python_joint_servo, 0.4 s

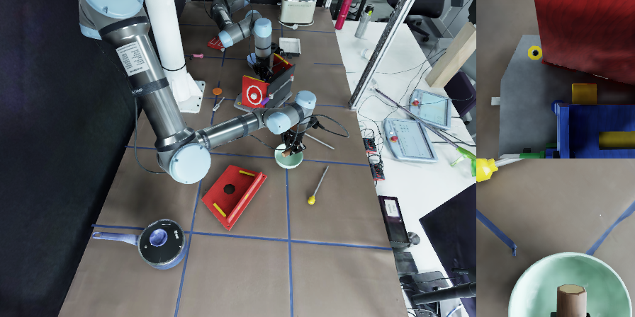R joints 56 -65 84 -81 125 1, 599 -415 86, -1 -1 -100, 66 -75 0, 26. L joints -31 -144 -87 -80 -105 -121, 466 16 131, 9 5 -99, 80 -60 4, 9. Camera 404 -1125 1024, -3 57 -82, 100 7 1
right.servo_j([0.984, -1.137, 1.469, -1.417, 2.186, 0.022])
right.gripper.move(0.026)
left.servo_j([-0.534, -2.511, -1.516, -1.405, -1.828, -2.118])
left.gripper.move(0.009)

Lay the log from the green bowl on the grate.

right.servo_j([0.995, -1.139, 1.486, -1.435, 2.192, 0.013])
right.gripper.move(0.000)
left.gripper.move(0.000)
